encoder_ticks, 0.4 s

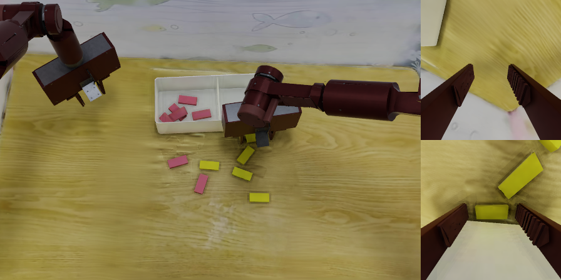R joints 12 95 -37 -76 -65 -58 59, 499 -107 21, -1 -1 -100, -18 98 0, 63. L joints 150 -94 -85 -74 -8 -47 -32, 552 272 112, 0 1 -100, -59 80 0, 45. Camera 67 -14 1143, 35 1 -94, 3 -100 0
2184,3130,1630,1185,1306,1385,2719,63,3753,977,1076,1211,1958,1514,1682,45

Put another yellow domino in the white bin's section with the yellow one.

2177,3133,1625,1188,1300,1392,2721,36,3753,977,1076,1211,1958,1514,1682,45
